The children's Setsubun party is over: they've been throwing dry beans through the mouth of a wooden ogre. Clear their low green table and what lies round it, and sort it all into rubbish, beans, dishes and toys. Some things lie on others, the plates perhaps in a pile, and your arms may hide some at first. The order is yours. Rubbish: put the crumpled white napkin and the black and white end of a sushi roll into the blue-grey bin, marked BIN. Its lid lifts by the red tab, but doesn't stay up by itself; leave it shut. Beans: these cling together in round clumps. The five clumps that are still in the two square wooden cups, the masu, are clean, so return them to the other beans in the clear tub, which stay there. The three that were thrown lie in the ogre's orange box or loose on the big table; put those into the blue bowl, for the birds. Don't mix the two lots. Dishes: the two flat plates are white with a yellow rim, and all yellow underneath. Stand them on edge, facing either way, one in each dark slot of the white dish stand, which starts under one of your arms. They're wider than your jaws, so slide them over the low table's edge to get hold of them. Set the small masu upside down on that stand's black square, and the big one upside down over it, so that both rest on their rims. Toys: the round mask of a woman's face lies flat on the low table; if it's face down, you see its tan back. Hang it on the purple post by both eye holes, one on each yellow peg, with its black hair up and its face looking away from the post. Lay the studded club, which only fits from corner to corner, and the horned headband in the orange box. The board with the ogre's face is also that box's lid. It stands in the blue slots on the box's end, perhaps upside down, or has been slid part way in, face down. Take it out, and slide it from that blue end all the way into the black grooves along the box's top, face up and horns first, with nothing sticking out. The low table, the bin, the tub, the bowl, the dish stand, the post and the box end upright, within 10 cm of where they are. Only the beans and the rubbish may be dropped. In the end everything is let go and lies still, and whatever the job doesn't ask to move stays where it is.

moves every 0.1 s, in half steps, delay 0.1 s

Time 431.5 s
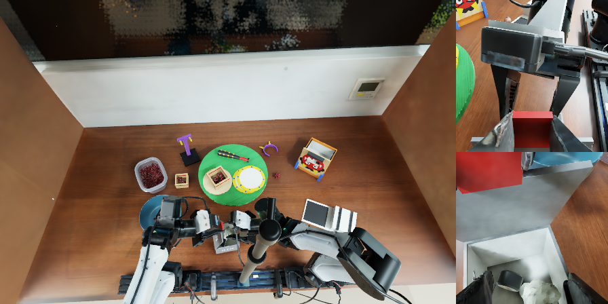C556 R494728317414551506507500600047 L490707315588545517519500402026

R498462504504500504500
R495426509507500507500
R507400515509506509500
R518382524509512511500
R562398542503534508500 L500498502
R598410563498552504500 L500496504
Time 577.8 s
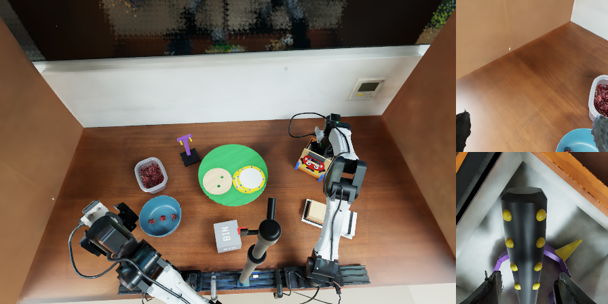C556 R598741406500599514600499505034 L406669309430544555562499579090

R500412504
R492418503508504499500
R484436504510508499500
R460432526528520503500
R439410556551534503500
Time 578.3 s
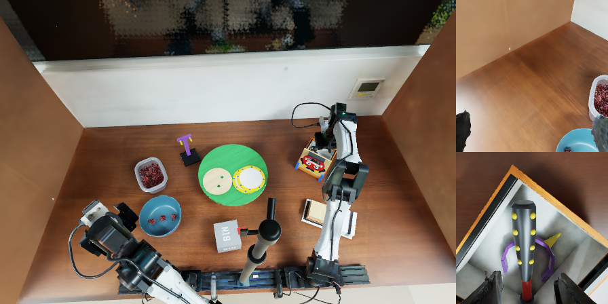C556 R599727409502598522600498503034 L406669309430544555562499579090

R406400563565538510500
R381408556568538518500
R374436530561538526500
R382460509553538533500
R390478484550536539500
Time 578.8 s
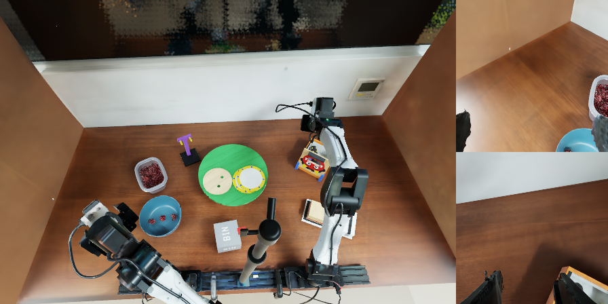C556 R579705427503570571599509487034 L406669309430544555562499579090

R397482470550534543500
R410488446547534550500
R421494431545534554500
R445510411542536562500
R464522399539536569500
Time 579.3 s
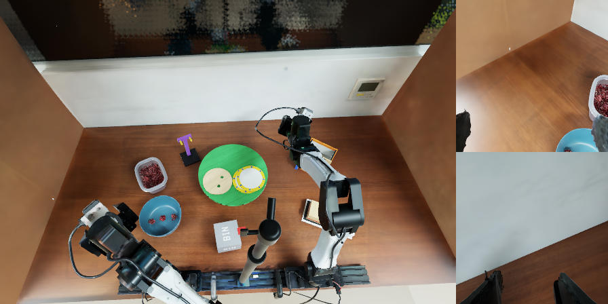C556 R556695422500531595588544486034 L406669309430544555562499579090

R497540384533540575500
R518550376532542579500
R550574375526548580500
R574594374520552580500
R601600380516556579500
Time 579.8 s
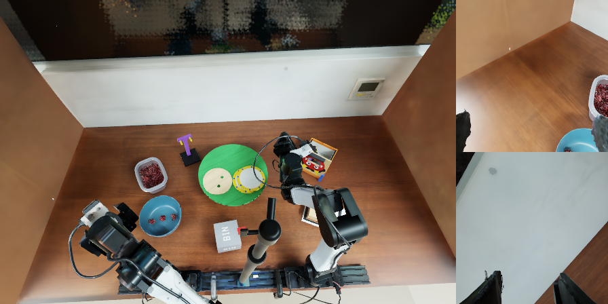C556 R554697400513501599554584492034 L406669309430544555562499579090

R612600387513558575500
R607596405510556563500
R598590416507552552500
R580562434508544541500
R571538447511538533500
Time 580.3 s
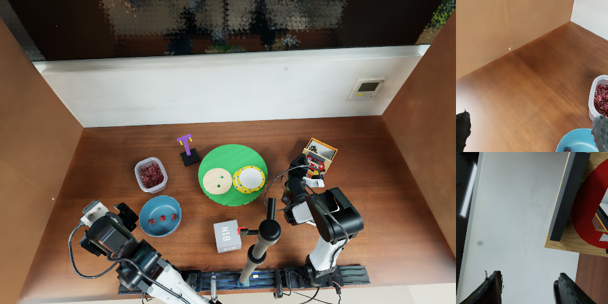C556 R571708383542498591513599496034 L406669309430544555562499579090

R549526461508528521500
R531532471499518512500
R520536476492510505500
R514536479490508501500
R512534481490506499500
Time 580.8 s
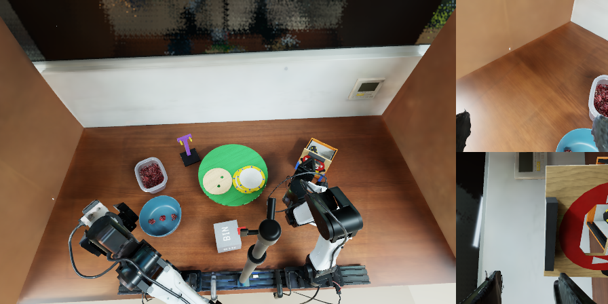C556 R577708380553496585500600504034 L406669309430544555562499579090

R510534481490506499500
R507524487492504499500
R505514491
R502508496
R500506498
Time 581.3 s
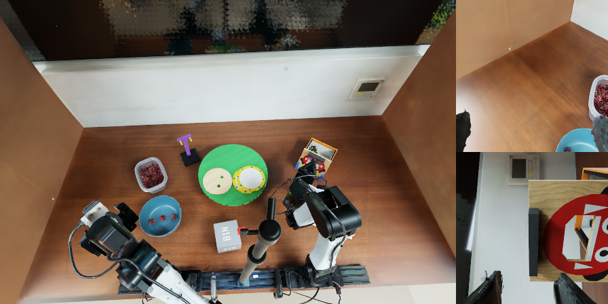C556 R579712377555500583500600500034 L406669309430544555562499579090

hold
hold
hold
R514498521500502500495
R526498540500504500495
R529496551
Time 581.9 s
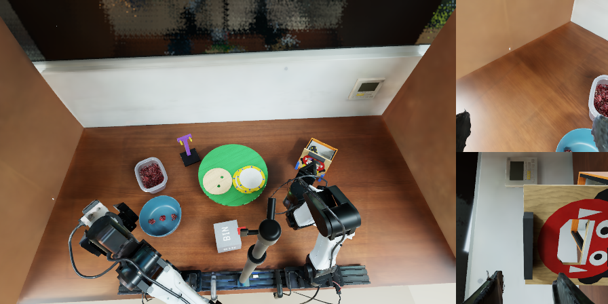C556 R581713378557501582501600499031 L406669309430544555562499579090

R519490552
R511490547504494502500
R508490543502492502500
R501488534502492500500
R496488524504492500500
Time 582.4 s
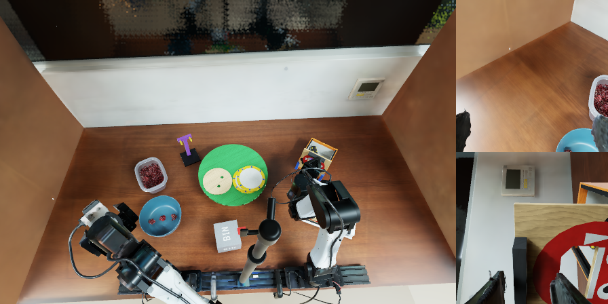C556 R586713384559501581501600498030 L406669309430544555562499579090

R492488519504492500500
R494488517504494500500
R496486516504494500500
R495486515504496500500
R495488513
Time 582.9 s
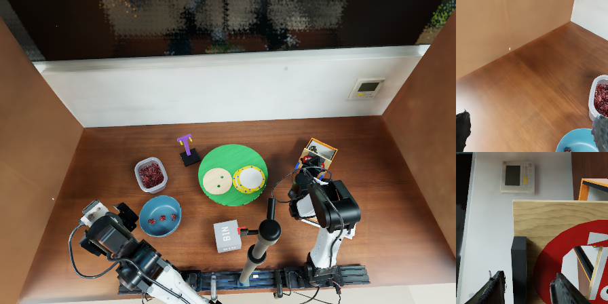C556 R586713386558501582501600498030 L406669309430544555562499579090

R497492508
R498496504
hold
hold
hold
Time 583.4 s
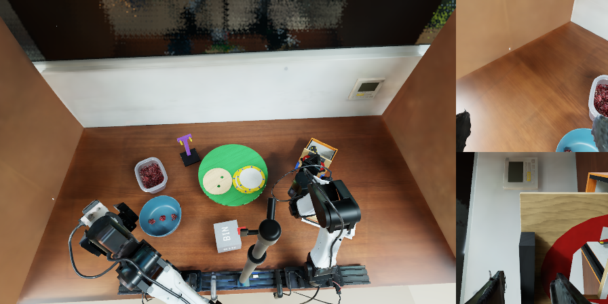C556 R586712387556500583500600500030 L406669309430544555562499579090

R500500500500500500470
R500500500500500500470
R500500500500500500491
R500500500500500500492
R500500500500500500492
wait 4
R500478502504500502492
R500454504508500501492
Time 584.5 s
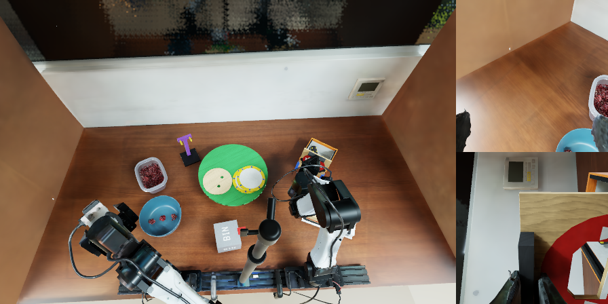C556 R586712387556500583500600499009 L406669309430544555562499579090

R500444502510500501492
R500436500512500501492
R500440500510500501492
R500440500510500501492
R502452496506500501492
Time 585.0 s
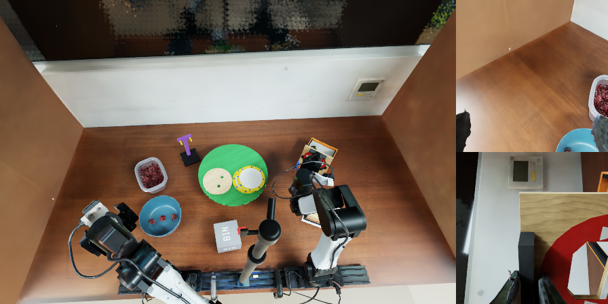C556 R585707388556500583501600499009 L406669309430544555562499579090

R502466496500500500492
R502474496
R500476496
R500478496506500501492
R500478498506500501492
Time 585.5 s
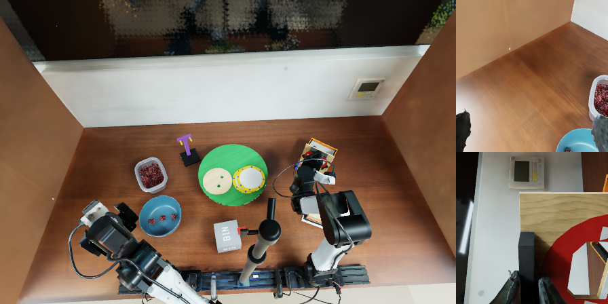C556 R586705387556502583501600496009 L406669309430544555562499579090

R500478498506500501492
R500478498508500501492
R500480498506500501492
R500488498
R500492500
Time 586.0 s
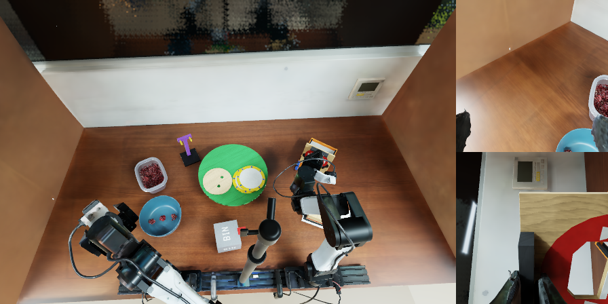C556 R586702387556501583501600498009 L406669309430544555562499579090

hold
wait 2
R498470500502500498492
R498440500504500496492
R498434498497498486492
R498450498486498477492
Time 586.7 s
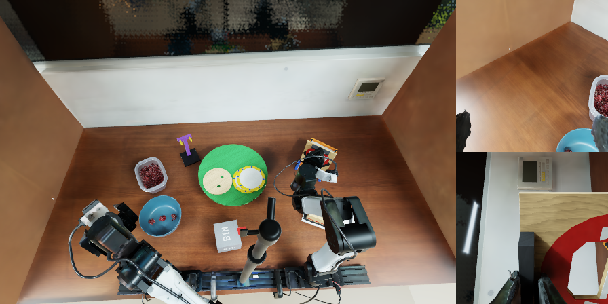C556 R586697387556500583502600499009 L406669309430544555562499579090

R496480496462494459492
R495492494445492445492
R495486492440486435492
R493480495439482431492
R491486495439476429492
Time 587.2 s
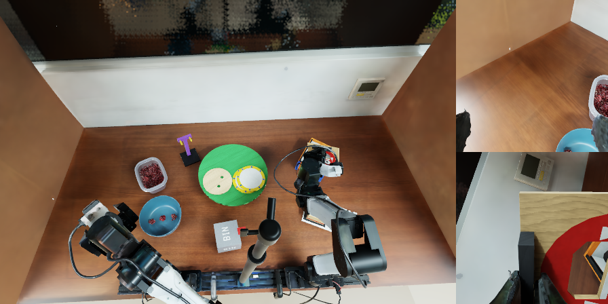C556 R585694385553511584529591470009 L406669309430544555562499579090

R489490495437472428492
R487496495435466430492
R485498495435464432492
R484502496437458434492
R482508496438454436492
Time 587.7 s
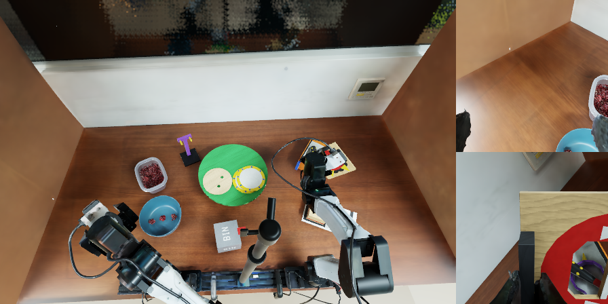C556 R583695383544530584568549446009 L406669309430544555562499579090

R480524496436448440492
R478538498432446444492
R475544494435442448492
R473546495435438452492
R473556491436434456492
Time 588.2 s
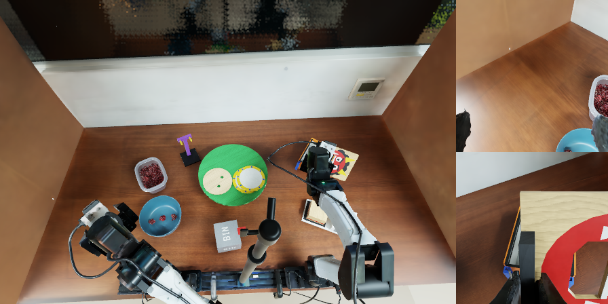C556 R580702379532556576593498462009 L406669309430544555562499579090

R471560489436432460492
R470566485436428464492
R468570481437426468492
R470572477437424474492
R469574473438422478492
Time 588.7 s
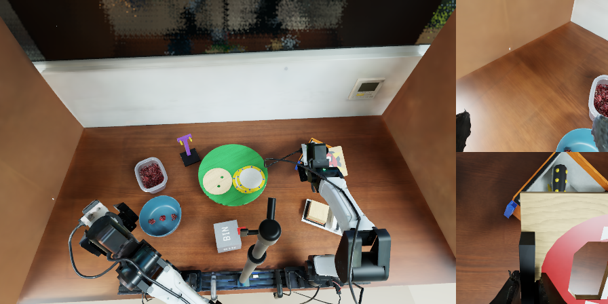C556 R575714373519582554595470512009 L406669309430544555562499579090

R469574471440422482492
R471576467440420486492
R473570466447426491492
R473562466451430497492
R476548464462440500492
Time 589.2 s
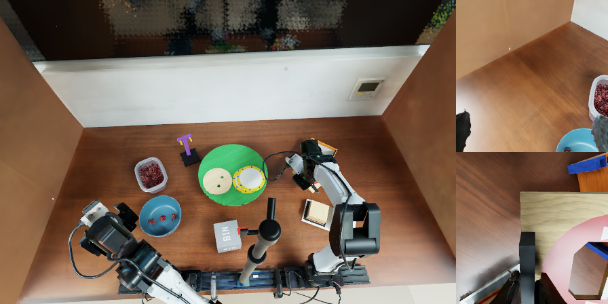C556 R571727365510597522574478563009 L406669309430544555562499579090

R478538464468450501492
R485526473478466502492
R489520487486480501492
R491516495492488501492
R493514495492494501492
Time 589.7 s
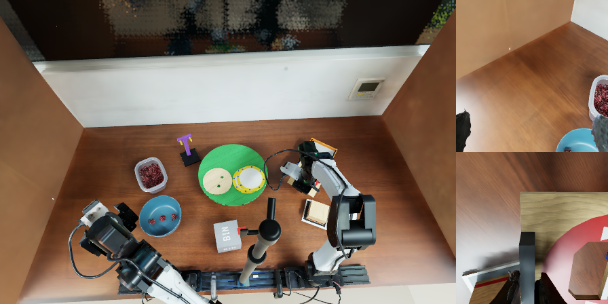C556 R570731360506599510557488581009 L406669309430544555562500579090

R493516495492496501492
R493514495492496501492
R493512495494498501492
R494506497
R496502498
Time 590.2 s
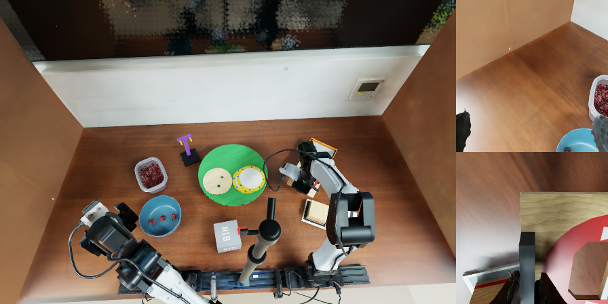C556 R569732360506600507556491583009 L406669309430544555562500579090

hold
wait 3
R499514494496500500509
R501528490492500501500
R501534490492500501500
R501532492
